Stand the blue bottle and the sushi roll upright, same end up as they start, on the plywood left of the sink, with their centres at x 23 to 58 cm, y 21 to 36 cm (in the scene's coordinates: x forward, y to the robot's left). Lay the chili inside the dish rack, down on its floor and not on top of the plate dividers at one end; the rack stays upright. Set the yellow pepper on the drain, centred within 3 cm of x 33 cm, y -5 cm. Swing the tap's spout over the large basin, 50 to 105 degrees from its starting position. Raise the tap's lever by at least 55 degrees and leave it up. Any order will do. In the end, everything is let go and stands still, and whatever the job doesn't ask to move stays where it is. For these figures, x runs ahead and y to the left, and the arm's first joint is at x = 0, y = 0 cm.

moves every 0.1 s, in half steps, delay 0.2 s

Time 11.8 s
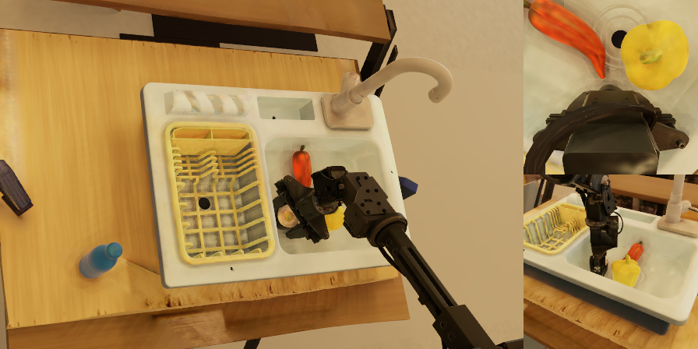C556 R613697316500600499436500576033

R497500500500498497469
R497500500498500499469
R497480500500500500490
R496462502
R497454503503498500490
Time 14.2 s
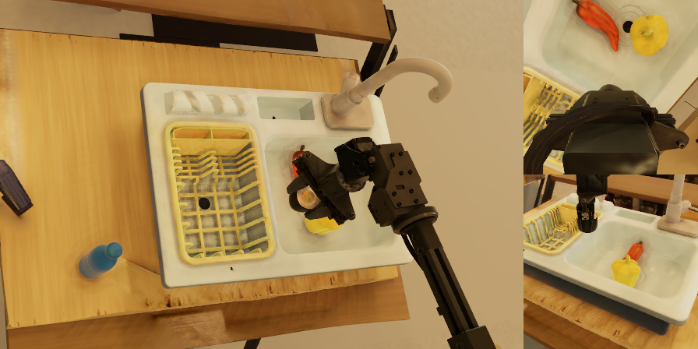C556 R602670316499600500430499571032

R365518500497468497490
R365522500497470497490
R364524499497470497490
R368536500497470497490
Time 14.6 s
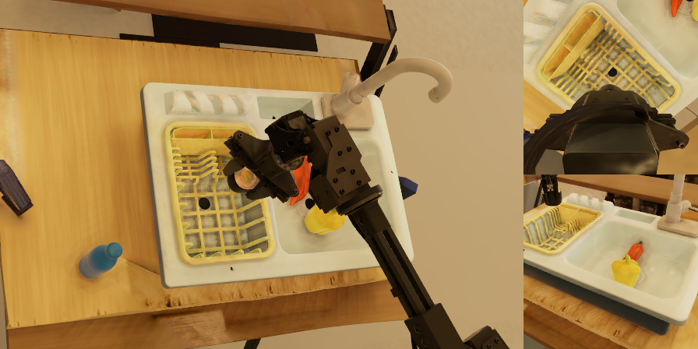C556 R576669317499600500417499555032

R371548499498470496490
R391582500498474496490
R406608500498478499490
R443616497497488497490
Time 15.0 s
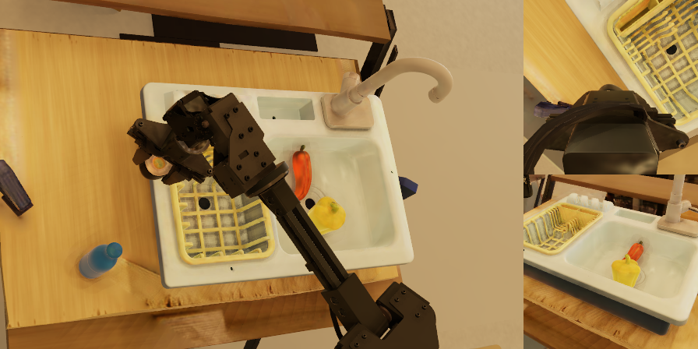C556 R551676317499600500408499539032

R470616499498496496490
R487592497
R497574497
R503550500
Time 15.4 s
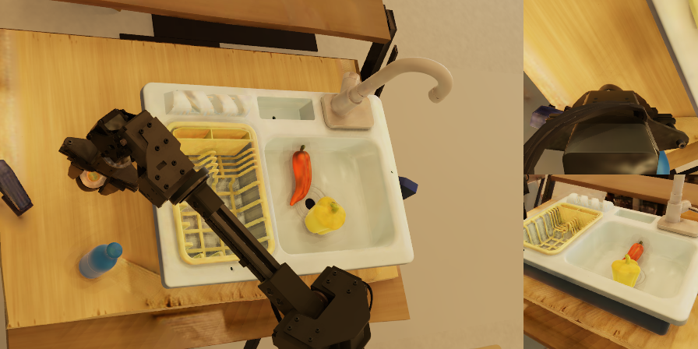C556 R542695317500600499406500534032

R501532498497500500490
R500518500499500502525
R502512501500500500525
R503512503500500500520
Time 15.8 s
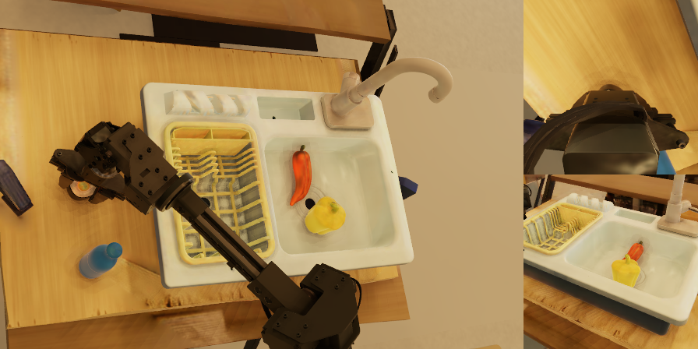C556 R542701317500600499406500534036

R502508501
R502510501
R502508501
R502506501
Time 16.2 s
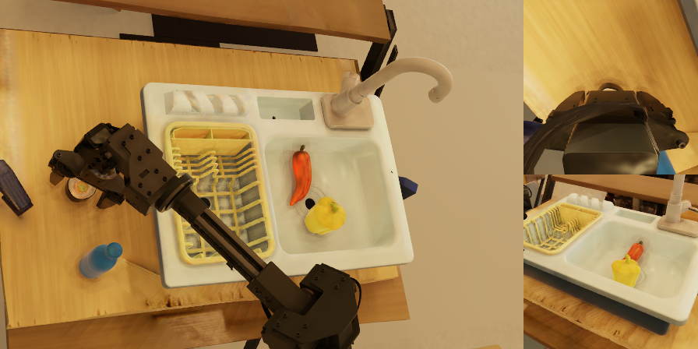C556 R542702317500600499406500534055

R503506503
hold
hold
hold
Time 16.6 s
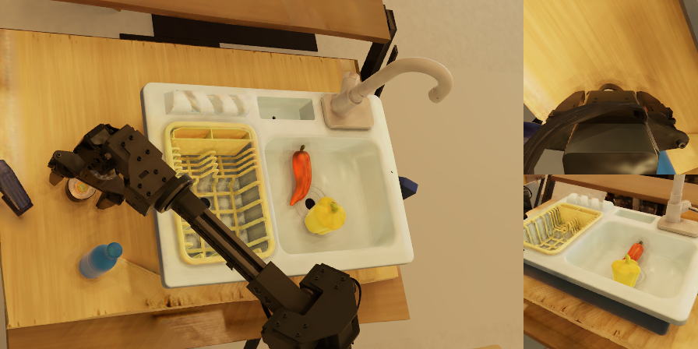C556 R542702317500600499406500534055

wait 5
R502466501
R502432504
R514394509
R522368511
R551374516
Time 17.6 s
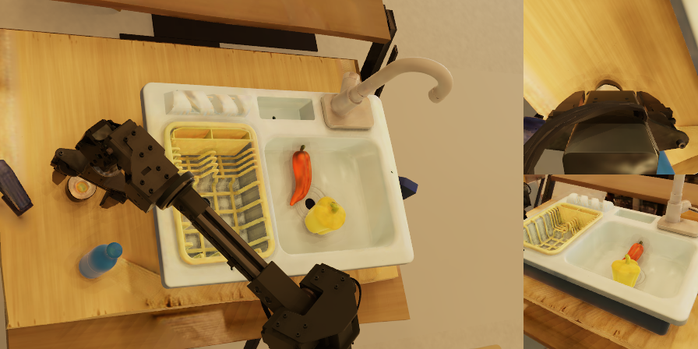C556 R543694316502600497406503534055

R577392523
R608428527503494500500
R626464529503484500500
R636488530502476501494
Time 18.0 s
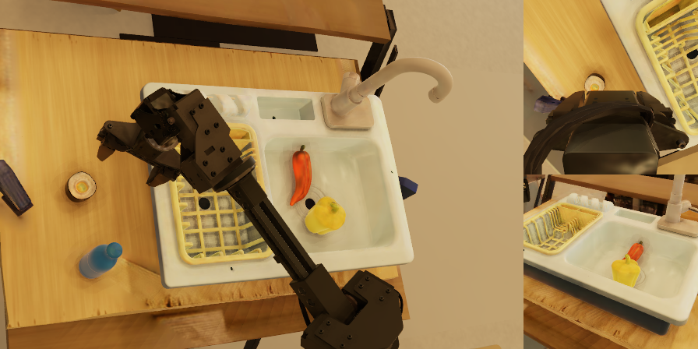C556 R555674319501600498404501529055

R642498532503472503494
R644500530503472503493
R642502526502470501500
R639506527502472501500
